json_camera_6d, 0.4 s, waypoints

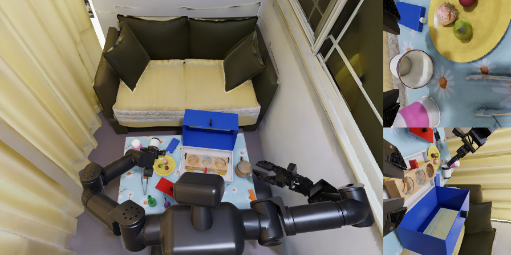R 344 215 1228, -78 -26 57, 56 -69 45, 31. L -237 143 1473, -5 -5 100, -99 -12 -6, 82. Camera 1392, 1 -55 -84
{"right": {"position": [0.344, 0.215, 1.228], "rotation": [-0.273, -0.672, -0.688, 0.562, -0.692, 0.453], "gripper": 0.031}, "left": {"position": [-0.237, 0.143, 1.473], "rotation": [-0.125, 0.991, 0.042, -0.991, -0.123, -0.059], "gripper": 0.082}}

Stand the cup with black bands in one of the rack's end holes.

{"right": {"position": [0.344, 0.215, 1.228], "rotation": [-0.274, -0.671, -0.689, 0.561, -0.693, 0.452], "gripper": 0.032}, "left": {"position": [-0.250, 0.147, 1.482], "rotation": [-0.231, 0.970, 0.075, -0.969, -0.223, -0.106], "gripper": 0.082}}
